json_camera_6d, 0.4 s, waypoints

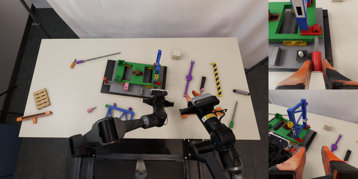R 250 25 715, -21 -62 76, 96 -28 3, 30. L 137 39 935, 11 -42 90, 99 12 -7, 16. Camera 980, -3 -33 -94
{"right": {"position": [0.250, 0.025, 0.715], "rotation": [-0.193, -0.731, -0.655, 0.959, -0.283, 0.033], "gripper": 0.030}, "left": {"position": [0.137, 0.039, 0.935], "rotation": [0.074, -0.902, -0.426, 0.991, 0.115, -0.071], "gripper": 0.016}}

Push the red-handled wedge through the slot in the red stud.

{"right": {"position": [0.250, 0.026, 0.715], "rotation": [-0.195, -0.732, -0.653, 0.958, -0.284, 0.032], "gripper": 0.030}, "left": {"position": [0.137, 0.035, 0.938], "rotation": [0.077, -0.907, -0.413, 0.991, 0.117, -0.072], "gripper": 0.000}}
